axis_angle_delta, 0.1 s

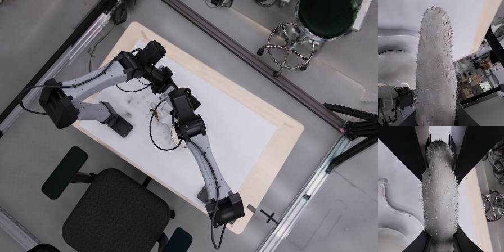R 252 80 169, 39 41 -83, 92 -13 37, 17. L 263 128 157, 15 -75 -64, 93 -13 36, 17. Camera 115 -56 1008, 8 7 -99, 62 -79 0

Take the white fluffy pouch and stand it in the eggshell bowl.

right position: 0.0 0.1 -0.3; rotation: -0.91 0.41 -0.05 0.6; gripper: 1.1
left position: 0.0 -0.1 0.1; rotation: -0.75 0.00 -0.66 0.6; gripper: 1.1
